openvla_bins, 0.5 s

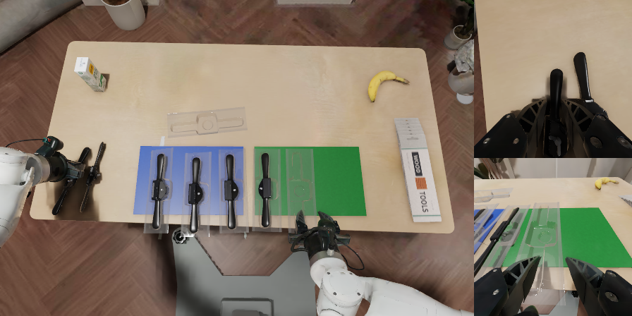R 199 156 806, -1 -51 86, 100 1 2, 43. L -470 22 880, 12 -4 99, 96 27 -10, 24. Camera 854, -1 -29 -96

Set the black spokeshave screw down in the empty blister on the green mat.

115 125 96 123 107 129 135 133 126 99 127 131 127 0
